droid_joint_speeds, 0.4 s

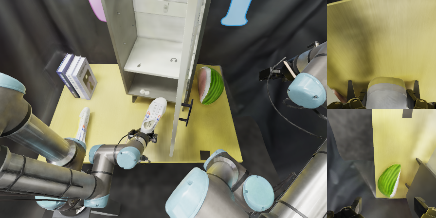R joints 44 -126 110 -94 -69 -42, 377 -443 531, 47 3 -88, 0 100 3, 88. L joints -2 -92 152 -159 -46 -77, 309 61 193, 69 -13 -71, 19 98 1, 66. Camera -97 -23 1053, 54 0 -84, 1 -100 1

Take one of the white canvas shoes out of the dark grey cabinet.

[0.00, 0.00, 0.00, 0.00, 0.00, 0.00, 0.00, 0.00, 0.26, 0.05, -0.31, 0.00, 0.00, 0.71]
